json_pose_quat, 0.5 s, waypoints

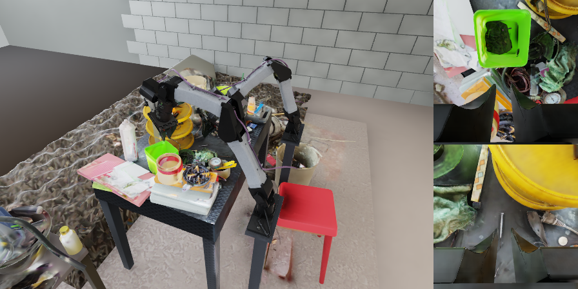R 407 -11 73, 56 48 -67, 65 -76 0, 20. L 448 260 216, 40 -20 -89, -44 -90 0, 22. Camera -94 985 807, 32 -74 -58, -92 -39 -1
{"right": {"position": [0.407, -0.011, 0.073], "rotation": [0.140, -0.856, -0.320, -0.382], "gripper": 0.020}, "left": {"position": [0.448, 0.260, 0.216], "rotation": [0.054, 0.948, -0.220, 0.223], "gripper": 0.022}}

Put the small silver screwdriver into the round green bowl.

{"right": {"position": [0.396, -0.011, 0.044], "rotation": [0.139, -0.863, -0.332, -0.354], "gripper": 0.019}, "left": {"position": [0.448, 0.259, 0.216], "rotation": [0.055, 0.948, -0.220, 0.223]}}
